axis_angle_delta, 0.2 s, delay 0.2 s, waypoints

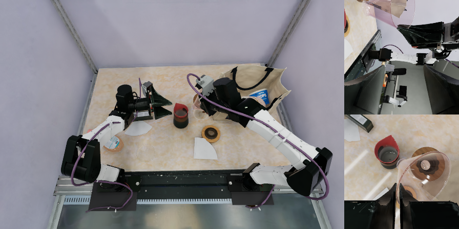R 282 -86 248, 61 53 -59, 68 -73 4, 4. L 271 59 258, 19 -98 -8, 7 -7 100, 66. Camera -172 16 942, 51 4 -86, 0 -100 -4

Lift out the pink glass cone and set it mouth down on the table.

right position: -0.4 1.4 2.5; rotation: 0.98 -0.19 0.08 19.1; gripper: 0.0
left position: 0.3 -0.8 -0.1; rotation: -0.05 1.00 0.00 1.5; gripper: 6.6
